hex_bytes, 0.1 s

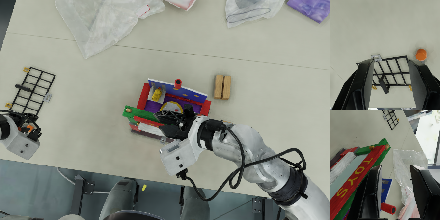R -8 566 117, -76 56 33, -30 -76 58, 29. L -348 735 147, 20 93 31, -64 36 -68, 35. Camera 837, 0 97 24, 100 0 0

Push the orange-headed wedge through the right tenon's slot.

80B8197F27DC817716A417AA8408417637BF77594A
